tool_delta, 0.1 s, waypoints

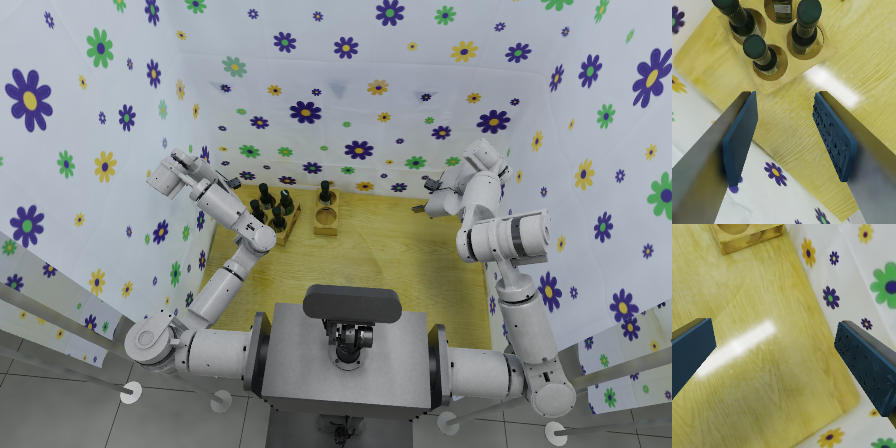R 266 990 678, -36 85 39, 50 -18 85, 78. L -306 1029 684, 17 96 23, 63 7 -77, 36. Camera 1298, 0 86 51, 100 0 0

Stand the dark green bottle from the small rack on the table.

R547476578488523519493 L508491545506509470478
